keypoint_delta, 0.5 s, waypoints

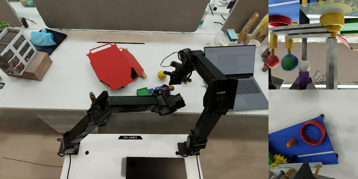R 222 765 515, -33 94 3, 94 33 -10, 0. L 150 737 460, 0 48 88, -100 0 0, 12. Camera 869, 1 85 53, 100 -2 0

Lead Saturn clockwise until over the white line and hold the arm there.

R499499500502501500502501501 L502507500510502498487502498
